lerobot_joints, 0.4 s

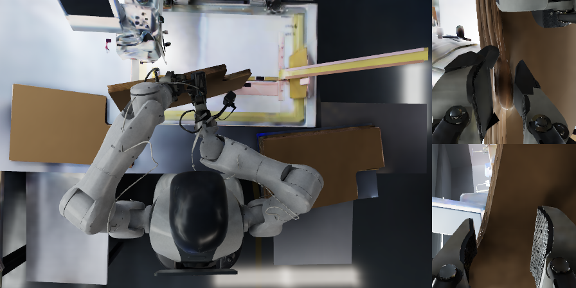R joints -108 78 142 -122 153 -29 -51, 480 12 360, 96 23 -16, -16 -3 -99, 40. L joints 97 79 -124 -81 -38 -47 -45, 468 63 406, 41 -26 -87, -91 -12 -40, 10. Camera 268 -19 1421, 0 -4 -100, 1 -100 4
{"right_j1.pos": -108.4, "right_j2.pos": 78.0, "right_j3.pos": 141.7, "right_j4.pos": -121.7, "right_j5.pos": 152.9, "right_j6.pos": -29.2, "right_j7.pos": -50.5, "right_grip.pos": 33, "left_j1.pos": 96.9, "left_j2.pos": 78.6, "left_j3.pos": -124.2, "left_j4.pos": -81.0, "left_j5.pos": -37.6, "left_j6.pos": -47.1, "left_j7.pos": -45.1, "left_grip.pos": 8}

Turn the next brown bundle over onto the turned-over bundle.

{"right_j1.pos": -108.2, "right_j2.pos": 77.5, "right_j3.pos": 141.5, "right_j4.pos": -121.1, "right_j5.pos": 153.1, "right_j6.pos": -29.0, "right_j7.pos": -50.6, "right_grip.pos": 0, "left_j1.pos": 97.0, "left_j2.pos": 78.5, "left_j3.pos": -124.3, "left_j4.pos": -81.2, "left_j5.pos": -37.7, "left_j6.pos": -47.5, "left_j7.pos": -45.1, "left_grip.pos": 0}
